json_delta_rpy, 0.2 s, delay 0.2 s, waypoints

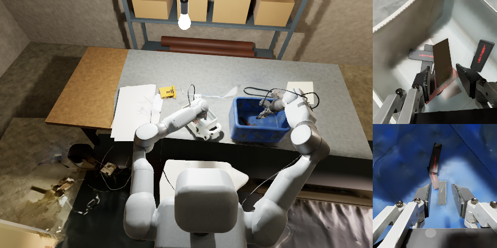R 674 -383 136, 25 26 -93, 73 -68 0, 33. L 728 7 61, 43 4 -90, 4 -100 -3, 39. Camera -115 38 1240, 55 2 -84, 3 -100 -1

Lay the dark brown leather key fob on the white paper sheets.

{"right": {"position": {"x": -10.4, "y": 14.0, "z": 97.5}, "rotation": {"roll": 8.2, "pitch": -6.9, "yaw": -2.8}}, "left": {"position": {"x": 11.3, "y": -0.3, "z": -37.2}, "rotation": {"roll": 0.2, "pitch": -0.6, "yaw": 0.7}, "grip": 0.40}}
